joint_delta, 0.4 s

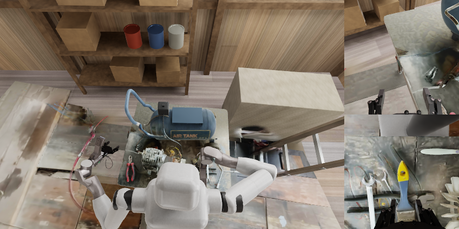R joints 60 57 -89 -125 -21 -18 80, 219 -149 74, -13 7 -99, 8 99 6, 36. L joints 21 23 -46 -113 4 36 -71, 370 434 162, 75 -32 -57, -40 -92 -1, 70. Camera -89 12 1370, 51 2 -86, 2 -100 -1

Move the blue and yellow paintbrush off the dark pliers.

R587457372499469505481499
